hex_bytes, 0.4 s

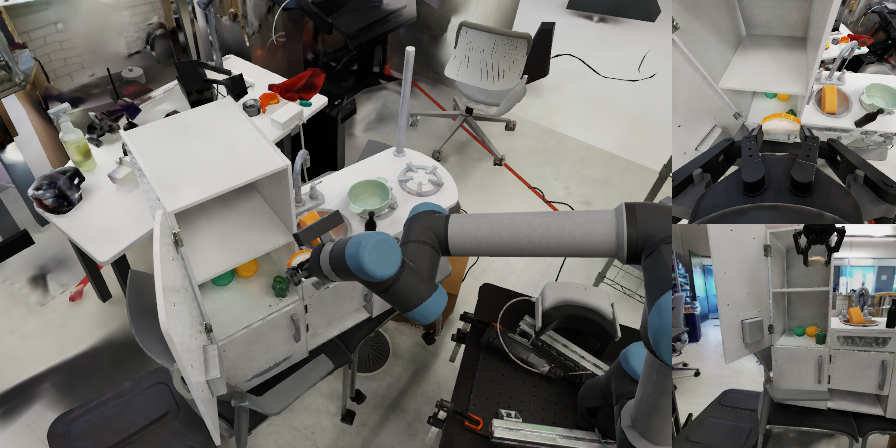R -61 814 638, -43 74 52, 78 1 63, 51. Camera 1312, 0 74 68, 100 0 0

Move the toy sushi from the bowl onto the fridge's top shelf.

93C77895280C8397E6DBB
